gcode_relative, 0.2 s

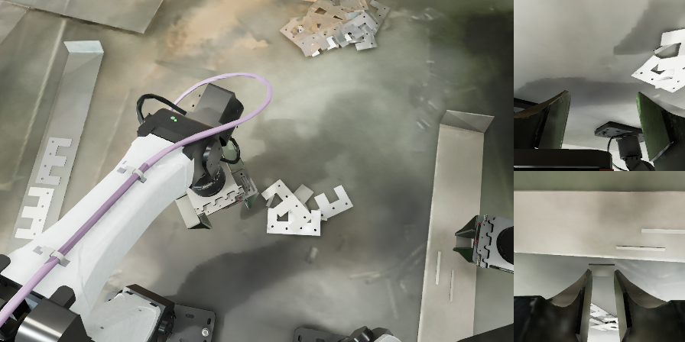R 220 -336 65, 10 -9 -99, -99 12 -11, 23. L 201 82 79, 4 -8 -100, 59 -80 8, 71. Camera 67 4 696, 33 6 -94, 17 -99 0

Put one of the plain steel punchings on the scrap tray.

T1 G91 G1 X-0.8 Y0.0 Z-0.6 A-0.1 B-0.1 C-0.2 S16.5
T2 G91 G1 X2.6 Y-25.9 Z-3.6 A-0.5 B0.1 C2.1 S72.0
